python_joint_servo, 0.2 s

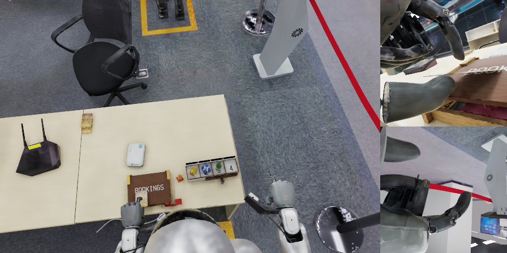R joints 23 -19 -3 -117 74 -2 8, 319 -343 178, 39 -4 -92, 90 22 37, 60, tips -69 125 34, -20 212 74, -19 120 31, -40 123 35, -59 115 34. L joints 16 7 -22 -87 -84 26 22, 304 214 69, 56 5 -83, -82 -8 -57, 26, tips 44 -119 87, 40 -151 119, 16 -111 61, -1 -116 67, -23 -112 66. Camera 35 -6 1305, 46 -1 -89, -6 -100 -2
right.servo_j([0.403, -0.340, -0.052, -2.036, 1.285, -0.042, 0.139])
right.gripper.move(0.060)
right.move_thumb(-0.069, 0.125, 0.034)
right.move_index(-0.020, 0.212, 0.074)
right.move_middle(-0.019, 0.120, 0.031)
right.move_ring(-0.040, 0.123, 0.035)
right.move_little(-0.059, 0.115, 0.034)
left.servo_j([0.280, 0.129, -0.386, -1.523, -1.464, 0.462, 0.383])
left.gripper.move(0.026)
left.move_thumb(0.044, -0.119, 0.087)
left.move_index(0.040, -0.151, 0.119)
left.move_middle(0.016, -0.111, 0.061)
left.move_ring(-0.001, -0.116, 0.067)
left.move_little(-0.023, -0.112, 0.066)

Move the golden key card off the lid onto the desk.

left.servo_j([0.278, 0.131, -0.385, -1.528, -1.484, 0.491, 0.388])
left.gripper.move(0.012)
left.move_thumb(0.045, -0.120, 0.083)
left.move_index(0.040, -0.144, 0.117)
